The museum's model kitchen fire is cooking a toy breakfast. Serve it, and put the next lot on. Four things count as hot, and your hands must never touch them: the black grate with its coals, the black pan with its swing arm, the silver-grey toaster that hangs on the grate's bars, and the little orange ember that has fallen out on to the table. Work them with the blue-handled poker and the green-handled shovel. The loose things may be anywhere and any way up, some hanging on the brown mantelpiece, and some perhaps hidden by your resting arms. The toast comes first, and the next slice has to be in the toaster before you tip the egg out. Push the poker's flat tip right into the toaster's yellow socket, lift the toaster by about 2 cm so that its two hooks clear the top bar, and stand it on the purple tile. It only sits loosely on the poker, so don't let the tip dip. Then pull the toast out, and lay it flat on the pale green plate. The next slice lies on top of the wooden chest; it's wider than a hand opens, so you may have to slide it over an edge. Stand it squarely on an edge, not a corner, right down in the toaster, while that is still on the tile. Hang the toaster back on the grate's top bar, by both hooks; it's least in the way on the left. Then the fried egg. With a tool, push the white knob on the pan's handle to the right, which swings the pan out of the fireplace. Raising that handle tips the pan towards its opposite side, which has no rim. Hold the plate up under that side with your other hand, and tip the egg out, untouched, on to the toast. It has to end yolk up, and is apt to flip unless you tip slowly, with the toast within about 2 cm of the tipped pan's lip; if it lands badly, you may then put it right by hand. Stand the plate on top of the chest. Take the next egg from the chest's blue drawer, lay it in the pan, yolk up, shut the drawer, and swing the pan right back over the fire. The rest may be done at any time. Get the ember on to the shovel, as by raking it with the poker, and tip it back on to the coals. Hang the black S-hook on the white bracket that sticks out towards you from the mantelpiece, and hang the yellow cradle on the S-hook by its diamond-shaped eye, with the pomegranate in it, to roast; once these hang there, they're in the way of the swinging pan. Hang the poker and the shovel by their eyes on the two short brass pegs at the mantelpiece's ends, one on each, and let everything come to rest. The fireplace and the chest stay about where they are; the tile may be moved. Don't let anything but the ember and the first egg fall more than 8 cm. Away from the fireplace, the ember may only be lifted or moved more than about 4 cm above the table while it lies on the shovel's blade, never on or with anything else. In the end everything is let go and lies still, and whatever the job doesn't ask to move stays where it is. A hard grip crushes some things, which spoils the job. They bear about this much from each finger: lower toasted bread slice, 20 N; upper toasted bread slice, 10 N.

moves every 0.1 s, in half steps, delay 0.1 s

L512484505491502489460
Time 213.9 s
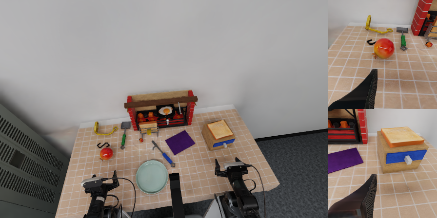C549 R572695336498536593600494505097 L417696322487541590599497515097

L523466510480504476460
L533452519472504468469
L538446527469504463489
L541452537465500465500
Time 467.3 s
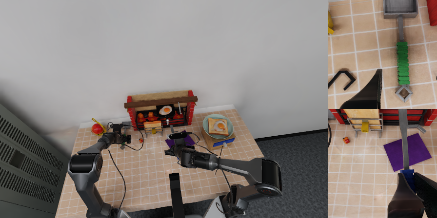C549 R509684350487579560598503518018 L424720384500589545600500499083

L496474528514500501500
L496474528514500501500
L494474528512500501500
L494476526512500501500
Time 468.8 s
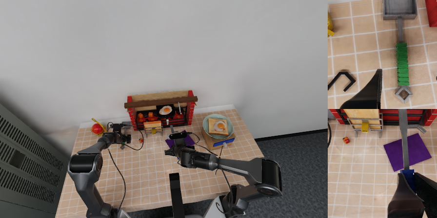C549 R509684350487579560598503518018 L424720384500589546600501498082

L495502540514498501489
L493500542514498499489
L495498544514498499489
L495498544514498501489
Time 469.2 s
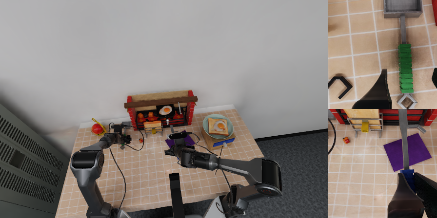C549 R509684350487579560598503518018 L424725386500589546600500499067

L495494540514498501489
L493490538514498501491
L493488538514500501495
L493488538514500501500
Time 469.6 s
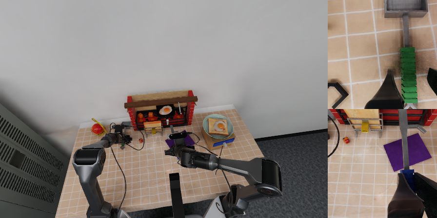C549 R509684350487579560598503518018 L424728388500589546600500500053

L493490540514500501500
L493490538514500501500
L494488532512498501500
L494488524510498501500
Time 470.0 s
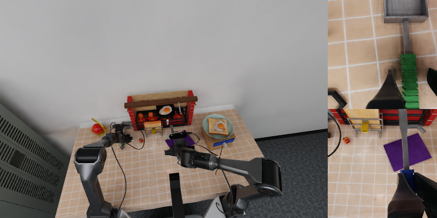C549 R509684350487579560598503518018 L424729391500588548600500499052

L494488520510498501500
L492488519510500501500
L492488519508500501500
L493490517508500501500
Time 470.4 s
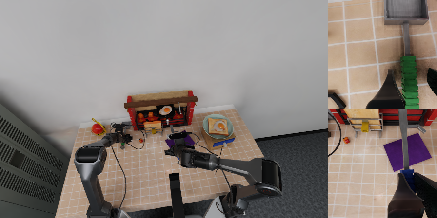C549 R509684350487579560598503518018 L424729391501587549600500499052

L495488518508498501500
L495488518508498501500
L493490517508498501500
L493490517508498501500
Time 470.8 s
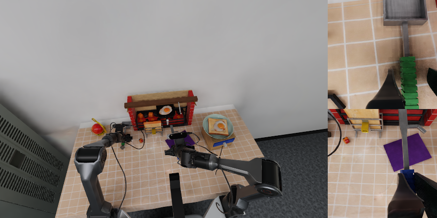C549 R509684350487579560598503518018 L425729391501587549600499499052

L493488517508500503500
L493488515508500503500
L493490515508500501500
L493488517508498501500
L493488515508500503500
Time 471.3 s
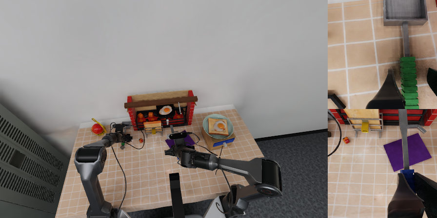C549 R509684350487579560598503518018 L425729391501587549600500499052

L493488515508498501500
L493490515506498500500
L493490515506500500500
L492486519508498501500
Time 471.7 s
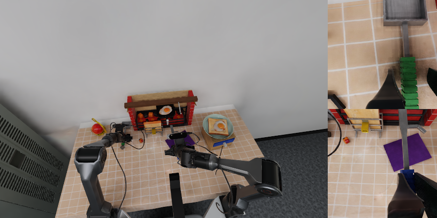C549 R509684350487579560598503518018 L425729391501587549600500499052

L490484523508500503500
L490484523506498500500
L490484521506498500500
L490484519506498500500
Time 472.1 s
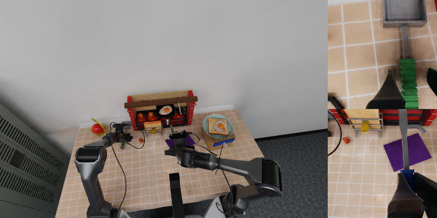C549 R509684350487579560598503518018 L425729392501587549600499499052

L491484517508498503500
L491484517508500503500
L491484517508498501500
L491484517508500503500
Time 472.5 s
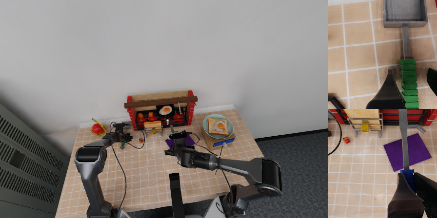C549 R509684350487579560598503518018 L424729392501587549600500499052

L491484517508500501500
L491484517508498501500
L491484517508500501500
L491484517508498501500
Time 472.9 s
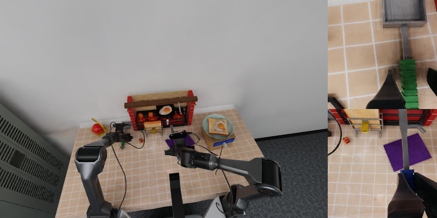C549 R509684350487579560598503518018 L425729392501587549600500498052

L491484517508498501500
L491484517508498501500
L491484517508498501500
R501524488493488487490 L491484517508498501460
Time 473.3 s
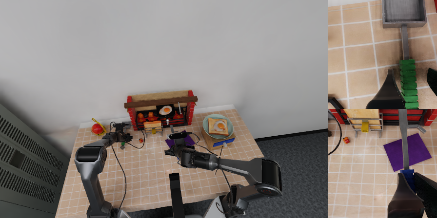C549 R509684350487579560598503518018 L425729392501587549600500498052

R500548476486478477490 L491484517508496501460
R479578458477460464490 L491484517506496500462
R458600445467448457490 L491484515506498500481
R414592465466452467490 L491454515506498502482
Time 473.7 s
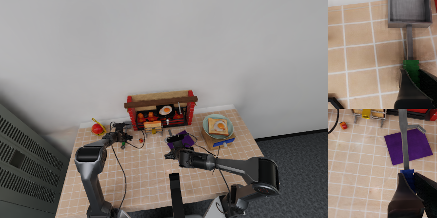C549 R508691346490584553595493530018 L425728392501587549600499499018

R374572492469460484490 L491424513506500502482
R363554538474474500490 L482396505504502504482
R368548570475484508490 L474372502506506506490
R394546594479492510490 L442400473501528514490
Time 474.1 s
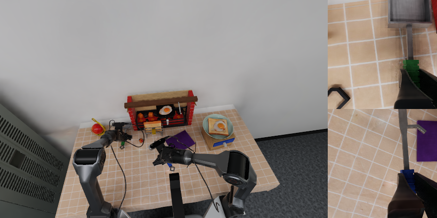C549 R491703345491593535586490550018 L424723390501590544600499498018

R414546602481494513490 L414440439492546521490
R441540588485496511490 L423456406488568521490
R458534571489498509490 L447454384487578517490
R477520540494498506490 L486454401495586508490
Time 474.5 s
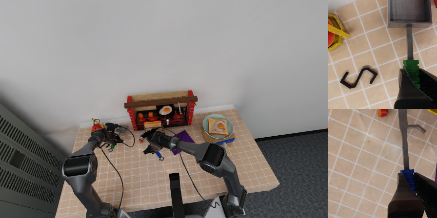C549 R478711361485595525585500552018 L414716377505594535596505471018

R487510517 L510462425500588500490
R492504505 L521500460504584494490
R494502502 L521530484507578488490
R494502502 L514542501509560489490
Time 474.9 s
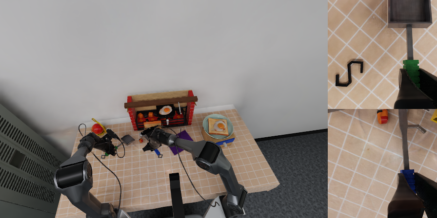C549 R476713364483596524585502553018 L417714364522595523571501429018

R494502502 L508546507509546489490
R494502502 L499524510507524492490
R494502502 L493504512506510496490
R494502502 L491490511506500500490
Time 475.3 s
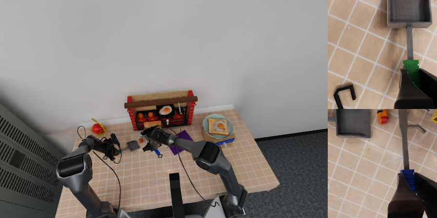C549 R476713364483596524585502553018 L420723363534593517550498413018

R494502502 L489484513508498501490
R496502502 L489484513506498500490
L489484513506498500490
L489486513506496502490
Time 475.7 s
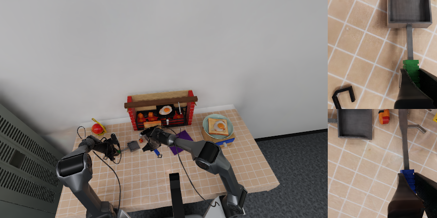C549 R475713364483596523585502553018 L420723362535592517549497413018

L489486515506496502490
L489486515506496502490
L489486515508496503490
L489486515508498503490
L489486515508498503490
L489486515506496502490
R498510500 L490490519510492501490
R496518500 L494496524514490499490
R496516500 L492494523514490499490
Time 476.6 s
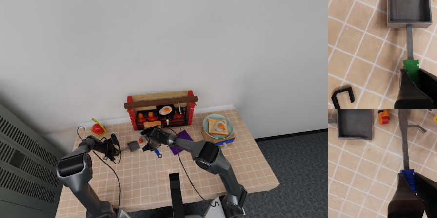C549 R475713364483596523585503553018 L420723363535592517550497413018

R496520500 L490498521512492501490
R498522498 L488500519510492503490
R498524498500500498490 L487502517510494503490
R498524496 L487498517508494503490
